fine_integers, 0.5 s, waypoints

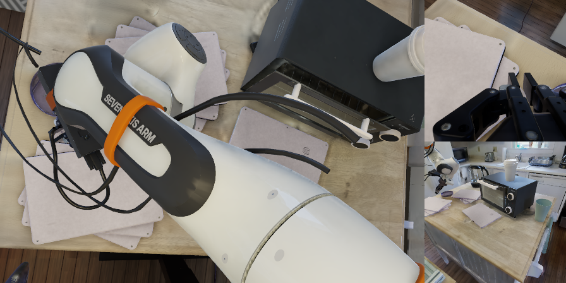R 521 330 69, -30 62 -72, 90 43 0, 14. Camera 454 202 735, 7 -26 -96, -3 -97 26
52075,32958,6901,-13000,-20672,-5216,1376

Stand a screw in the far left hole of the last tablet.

52295,33110,6984,-12929,-20749,-5280,1366
